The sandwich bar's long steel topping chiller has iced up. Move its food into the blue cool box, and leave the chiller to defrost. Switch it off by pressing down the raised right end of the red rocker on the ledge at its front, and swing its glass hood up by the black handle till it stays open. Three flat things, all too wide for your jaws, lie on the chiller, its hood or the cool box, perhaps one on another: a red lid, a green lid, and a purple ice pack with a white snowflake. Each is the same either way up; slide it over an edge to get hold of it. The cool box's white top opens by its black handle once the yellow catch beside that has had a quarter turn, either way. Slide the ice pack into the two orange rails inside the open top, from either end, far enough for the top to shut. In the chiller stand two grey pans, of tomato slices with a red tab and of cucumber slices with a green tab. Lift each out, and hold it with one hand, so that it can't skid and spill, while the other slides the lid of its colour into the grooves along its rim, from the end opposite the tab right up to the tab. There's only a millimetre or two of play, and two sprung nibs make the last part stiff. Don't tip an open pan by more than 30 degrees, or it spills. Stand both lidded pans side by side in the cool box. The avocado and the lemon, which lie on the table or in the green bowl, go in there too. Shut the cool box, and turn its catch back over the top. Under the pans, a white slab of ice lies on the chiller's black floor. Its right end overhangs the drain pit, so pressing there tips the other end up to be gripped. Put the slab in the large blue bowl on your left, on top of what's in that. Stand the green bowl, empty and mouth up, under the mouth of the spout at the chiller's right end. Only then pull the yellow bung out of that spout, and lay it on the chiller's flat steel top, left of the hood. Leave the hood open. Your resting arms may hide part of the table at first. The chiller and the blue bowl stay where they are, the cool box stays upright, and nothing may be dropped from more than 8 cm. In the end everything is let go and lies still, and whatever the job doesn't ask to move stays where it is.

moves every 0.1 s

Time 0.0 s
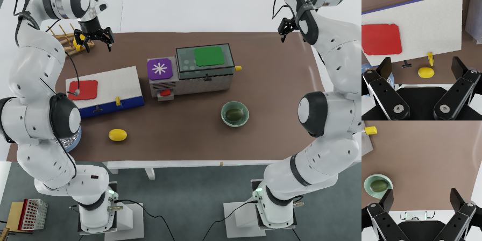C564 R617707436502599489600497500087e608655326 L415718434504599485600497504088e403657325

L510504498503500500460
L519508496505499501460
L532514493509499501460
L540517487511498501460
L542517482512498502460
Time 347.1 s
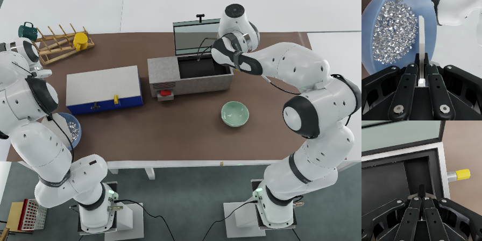C564 R551750452502598521600500494000e598658332 L357758374529553420520415451008e382665338

L503505500
L502502500
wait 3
L502500501
L502500501
L502499501
L502499501
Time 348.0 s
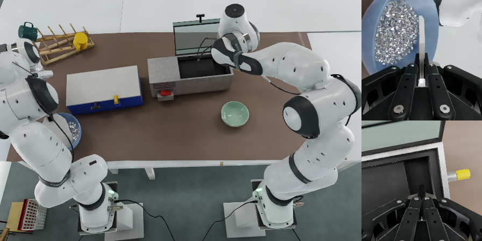C564 R551750452502598521600500494000e598658332 L357759374529553421521415451008e382665338

hold
hold
hold
hold
hold
R506501490499499501536 L500499500500500500515
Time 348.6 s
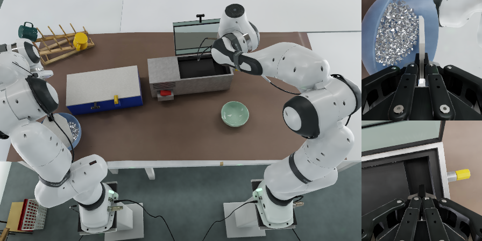C564 R551750452502598521600500494001e598657332 L358759374530553421521415451008e382665338

R511502481498498502536 L500499500500500500515
R519503468496497503534 L500499500500500500515
R525503456495496504520 L500499500500500500506
R528500448495495505507
R530498443496495505500
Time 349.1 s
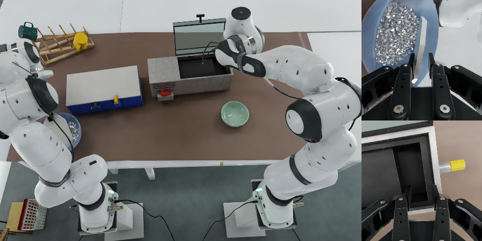C564 R555753447500599517600500496035e599656329 L358759374530553421521415451022e382665338

R531498440496495506500
R531499439496495506500
R524499451497497505500
R524500453498497505500 L497495506500500500510
R524501451497496506500 L495492512500500500510
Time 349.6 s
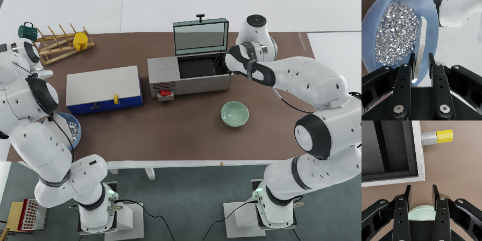C564 R565752431496599511600504500035e602653314 L357759375530554421521416451027e382665338

R527503447497496506500 L493488517500500499510
R522501457498497506500 L494490515
R522501455498497506500 L494484517
R522501452498496506500 L493478519
R524502448497496507500 L492472523
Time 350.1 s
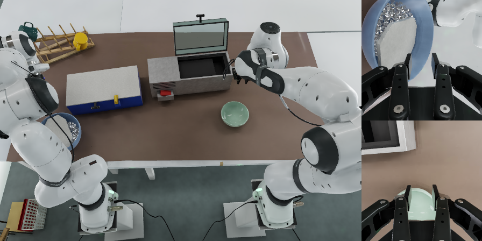C564 R573754418493600505600507504035e604652304 L356751379530555422522416450032e382665339

R519501457499497506500 L492480520
R519501455499497506500 L493480518
R519501453498496507500 L493479516
R520503450498496507500 L493477515
R519510450498496508500 L493476515
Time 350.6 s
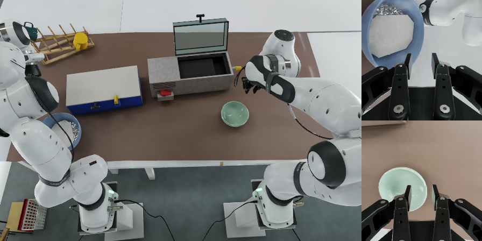C564 R582755405490599500599510507035e606653294 L355741383530555422523416450032e382666340

R516516453499497507500 L493478514
R510516461500497507500 L494486512
R503520471501498506500 L494495509
R498520479502499505500 L495501507
R495521486503499505500 L495505505498501498500
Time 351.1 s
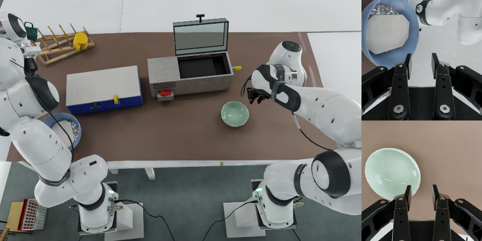C564 R586761396487599496599513508035e608653288 L354735385530555422523417450032e382667341

R494520488503499505500 L495505505498501498500
R494514491503499505500 L495505505
R494513493503499504500 L495504505
R493512495503499504500 L496504504
R493513495503499504500 L497503503
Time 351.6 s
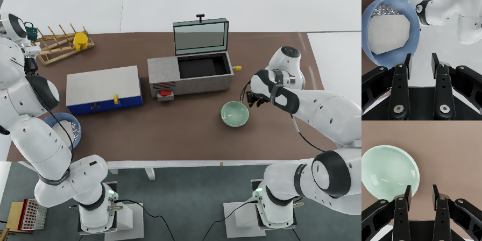C564 R586765394487599496599513509035e608653288 L354736386530554421522416451032e381668343

R492514495503499504500 L497501501
R492515496502500504500
R493514496502500504500 L499498499
R493512497502500504500 L499498498
R494509497502499504500 L500499498
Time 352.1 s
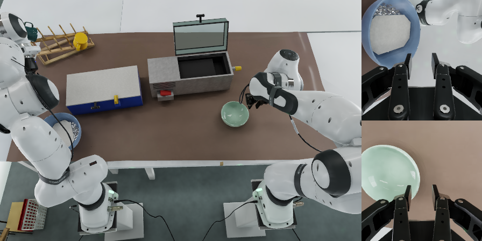C564 R585768394487599497599513509035e608653288 L353736387530553421521415451032e380669344

R494507497502499504500 L500499497
R494506497502499504500 L500499497
R494506497502500504500 L500499497
R496505497502500503500 L500499497
R498503497 L500499497
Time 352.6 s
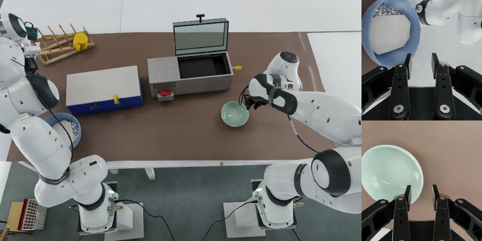C564 R583770393484599498598516510035e607653289 L353736387530553421521415451032e380669344

R500501498 L500499497
R502498499 L500500497
R502497500 L500500497
R503497500 L500501497
R502497500 L500502498
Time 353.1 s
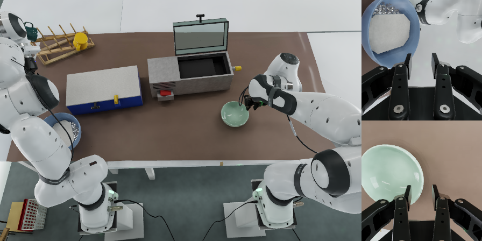C564 R583770393483599498598517510035e607653288 L353735387530553421521415451032e380669344

R501497499 L500502498
R500497499
R500498498
R500499498
R500500498
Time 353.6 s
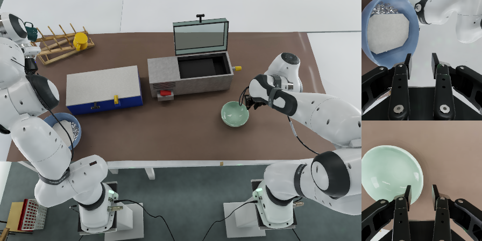C564 R584770394483599499598517510035e607653287 L353736386530553420521415451032e380668344

R500501498
hold
hold
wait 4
R498509500
R497517499
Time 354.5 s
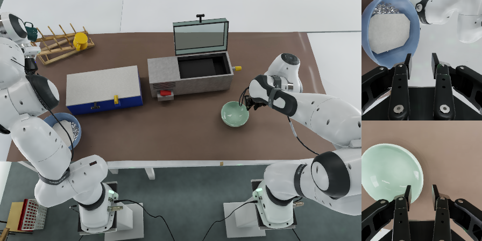C564 R584770393483599499598517510035e607654287 L353736386530553421521415451032e380668344

R495526499
R494532501
R494534504
R493534505
R493526506
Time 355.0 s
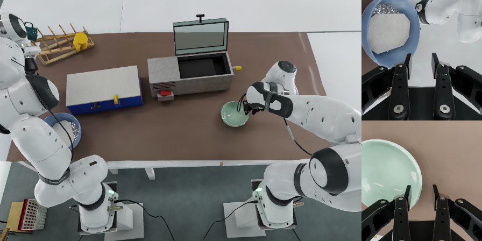C564 R583778391484599499598516509035e606653290 L353736386530553421521415451032e380668344

R493519507
R493512507
R494508507
R494506507
R494506507
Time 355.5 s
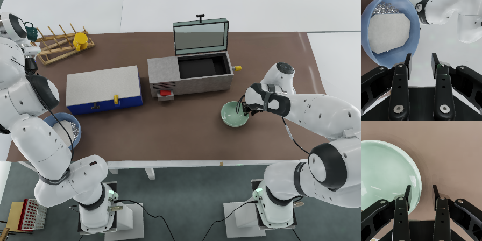C564 R583781391484599499598516509035e606653293 L353736386530553421521415451032e380668344

R494506506500499501464
R496505505499499501464
R499503504499500501466
R500500504499500501483
R501499502500500500493
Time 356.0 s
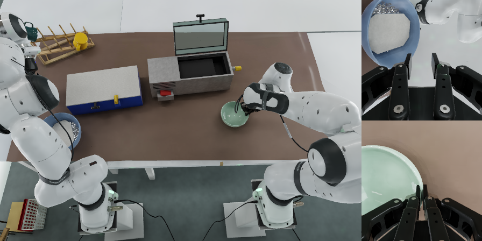C564 R581782393483599499598517510006e606652296 L353736386530553421521415451032e380668344

R501499500500500500493
R500499499500500500493
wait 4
R501491499
R501482499
R506475507500501500493
R512470514500503499494
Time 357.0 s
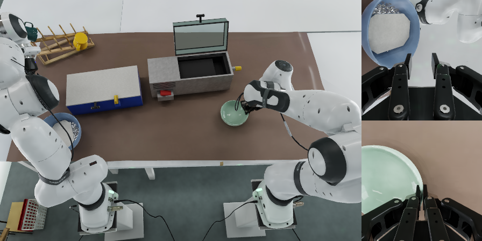C564 R581780394482598498598518509006e606652297 L353736386530553421521415451032e380668344

R522473524501505499494
R531479531501506498494
R534487532500506497494
R536493535499506497494
R536498538498505496494
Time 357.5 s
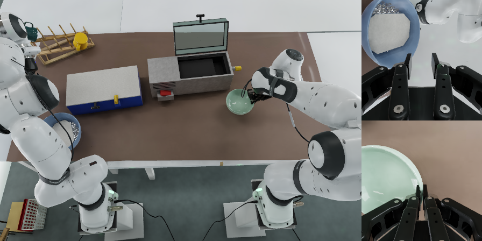C564 R587773404480598501598520503006e607652299 L353736386530553421521415451032e380668344

R535499538498505496494
R535501541497504496494
R532501539498504497494
R528501535498503497494
R522503530498502497494
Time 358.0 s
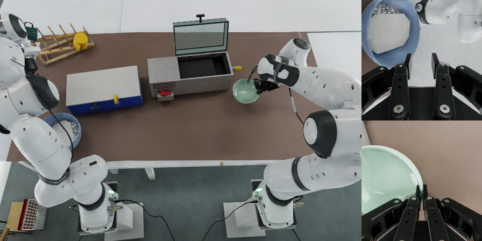C564 R597773417480598502598520496006e607652312 L353736386530553421521415451032e380668344

R517505525498501497494
R513505521498500497494
R511504518498500497494
R510502513499500497494
R509502510499500497494
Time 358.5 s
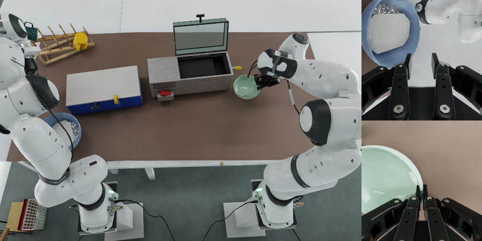C564 R599776425480598502598520494006e607654321 L353736386530553421521415451032e380668344

R509502509499500497494
R508502509
R507503510
R507503510
R507502509
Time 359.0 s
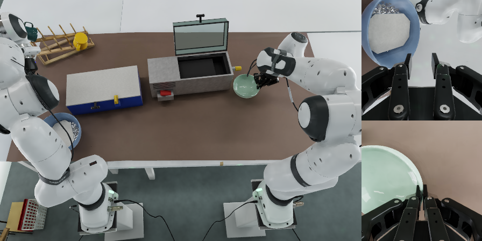C564 R599777428481598501598519493006e607654324 L353736386530553421521415451032e380668344

R507501507
R507500505
R507499503
R507498503
R506498502
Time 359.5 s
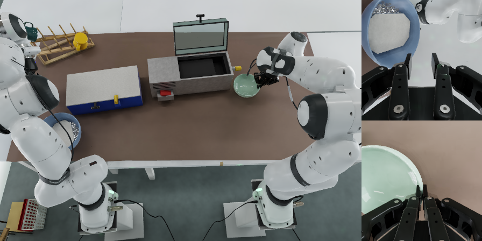C564 R600778429482598501598518494006e607655325 L353736386530553421521415451032e380668344

R504498501
hold
hold
hold
hold
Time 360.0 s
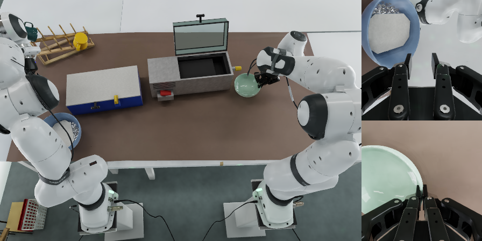C564 R601777429483599501598517494006e607655325 L353736386530553421521415451032e380668344

hold
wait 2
R500505506499500501494
R499510513
R497513521498500502494
R496515528498500502494
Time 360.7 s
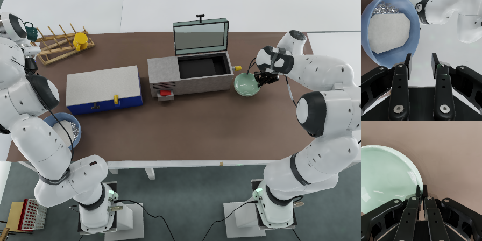C564 R601779432483599500598517493006e607656328 L353736386530553421521415451032e380668344

R494512531498500503494
R493509533498500503494
R491505533
R490503533
R490501531
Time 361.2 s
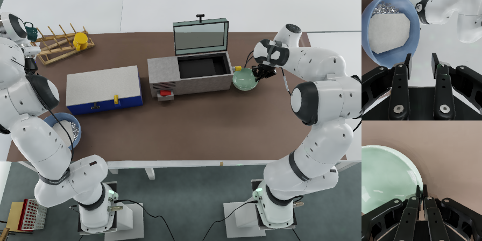C564 R600782442483599499598517494006e607659338 L353736386530553421521415451032e380668344

R490501528
R491501523
R491502519
R492502516
R492501514
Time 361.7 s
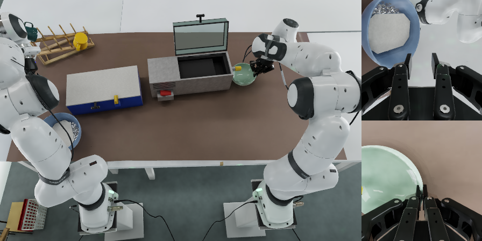C564 R599782450482598499598517493006e607663345 L353736386530553421521415451032e380668344

R492501513
R493501510
R493503509
R493506507
R493505505
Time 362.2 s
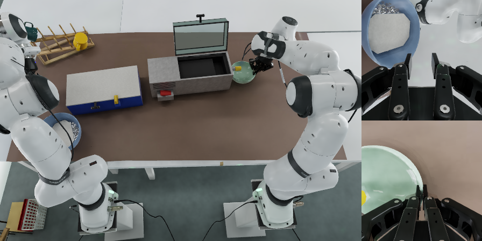C564 R599782453482598499598518493006e607664347 L353736386530553421521415451032e380668344

R493505504
R494505503
R494505502
R494505502
R494505502
R494505502
R494505502
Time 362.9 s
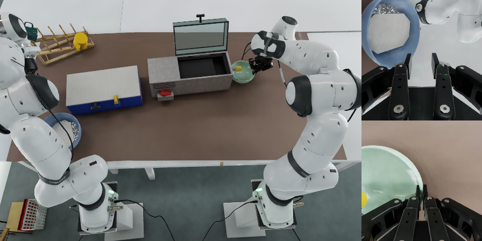C564 R598782454482598499598518493006e607665347 L353736386530553421521415451032e380668344

R494504501
R495504500
R497503499
R499502499
R500502498
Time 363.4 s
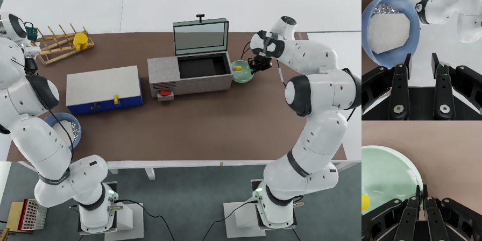C564 R597783454481598499598519492006e607665348 L353736386530553421521415451032e380668344

R500502498
R500502498
R500502498
R500502498
R500502498
R500502498
R500502498
R500502498
R500502498500499500518
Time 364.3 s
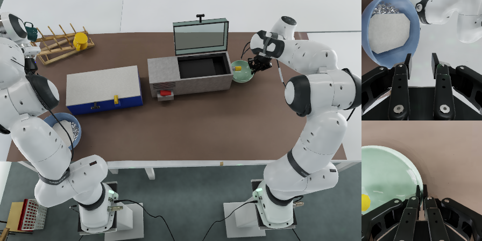C564 R597783454481598499598519492006e607665348 L353736386530553421521415451032e380668344

R500502498500499500518
R500502498500499500518
R502499500501499500506
R504493502
R504490503
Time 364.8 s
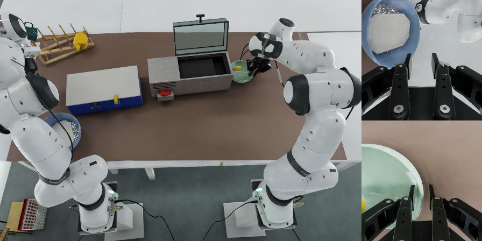C564 R596786453481598497598519493024e606666350 L353736386530553421521415451032e380668344

R503490501
R502490500
R501492499
R500495498
R500499497
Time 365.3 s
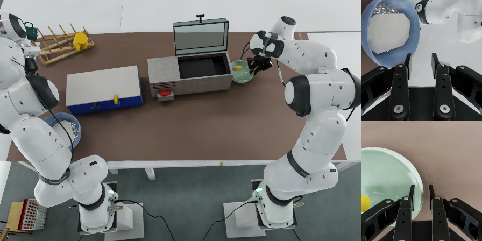C564 R597783455481598500598519494024e606665348 L353736386530553421521415451032e380668344

R503491496
R505481496
R506467496498503500520
R506455497498506500520
R501458499496513499518
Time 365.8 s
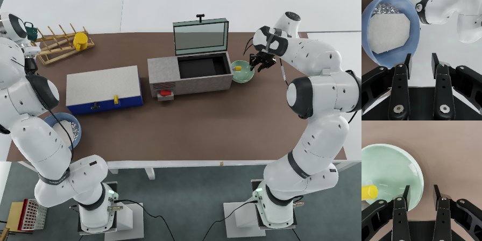C564 R598776454480598499598520493039e607663345 L353736386530553421521415451032e380668344

R496466501495520499505
R492476501494524498500
R490483502493526498500
R488486503492527498500
R488485503492527498500
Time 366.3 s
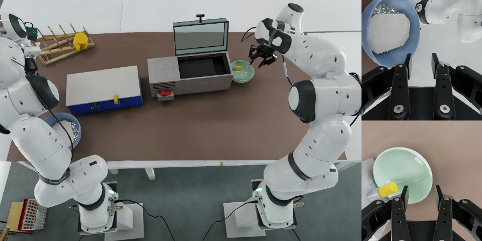C564 R595765453479598499591519462044e606661341 L353736386530553421521415451032e380668344

R489484504493527498500
R490483503493527498500
R490482503493528498500
R489482502493528498500
R489482503493528498500
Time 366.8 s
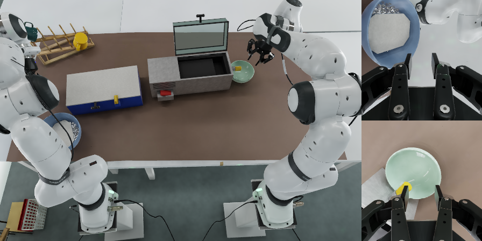C564 R591759454479598499573515433044e605660340 L353736386530553421521415451032e380668344

R488482503493528498500
R488482503493528498500
R488482503493528498500
R489482503493528498500
R489483503493527498500
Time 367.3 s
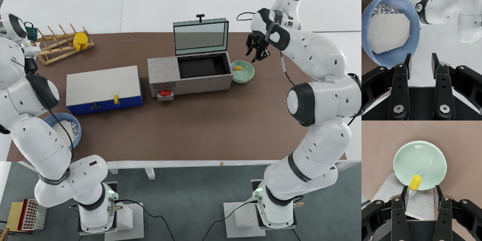C564 R586752454479598499547509412044e604660338 L353736386530553421521415451032e380668344

R489483503493527499500
R489483503493528499500
R487494502494526499500
R486505502494523499500
R487517501495516499500
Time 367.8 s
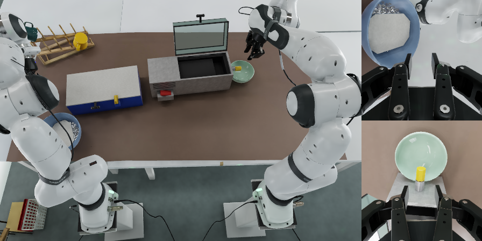C564 R582748454478598498519502402044e604659338 L353736386530553421521415451032e380668344

R490524502497511498500
R493528503498507498500
R495528505499505498500
R496522506499504499500
R496519506500504499500
